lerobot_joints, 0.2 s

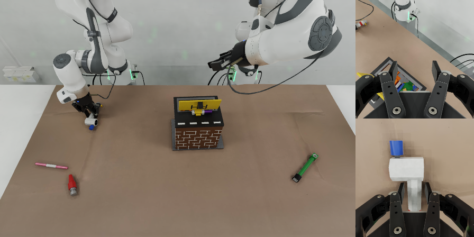R joints 19 -11 -31 -156 -8 147 6, 394 -473 21, 2 1 -100, -17 -99 -2, 41. L joints -28 16 13 -71 -47 60 112, 448 100 407, -58 -48 -65, -67 74 5, 60. Camera 1058 -40 876, -60 1 -80, 0 100 1
{"right_j1.pos": 18.5, "right_j2.pos": -11.1, "right_j3.pos": -31.2, "right_j4.pos": -155.8, "right_j5.pos": -7.8, "right_j6.pos": 146.7, "right_j7.pos": 5.7, "right_grip.pos": 47, "left_j1.pos": -28.2, "left_j2.pos": 16.5, "left_j3.pos": 13.2, "left_j4.pos": -70.6, "left_j5.pos": -46.8, "left_j6.pos": 59.7, "left_j7.pos": 111.8, "left_grip.pos": 69}

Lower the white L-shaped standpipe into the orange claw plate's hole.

{"right_j1.pos": 18.4, "right_j2.pos": -11.8, "right_j3.pos": -31.0, "right_j4.pos": -155.9, "right_j5.pos": -8.2, "right_j6.pos": 146.3, "right_j7.pos": 6.1, "right_grip.pos": 1, "left_j1.pos": -28.2, "left_j2.pos": 16.5, "left_j3.pos": 13.2, "left_j4.pos": -70.6, "left_j5.pos": -46.8, "left_j6.pos": 59.7, "left_j7.pos": 111.7, "left_grip.pos": 69}
